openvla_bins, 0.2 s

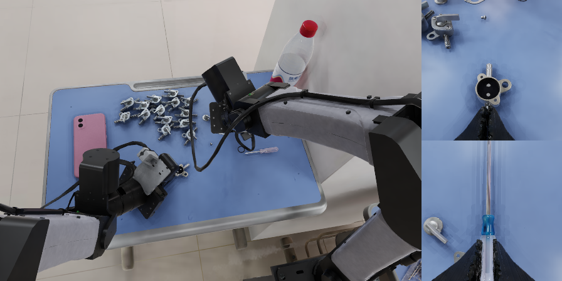R 44 -55 704, -7 -6 100, 100 -7 7, 11. L -91 81 647, 58 -20 79, 65 70 -30, 4. Camera 634, 9 -45 -89

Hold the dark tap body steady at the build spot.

111 111 129 132 92 68 0 128 128 128 128 128 128 0
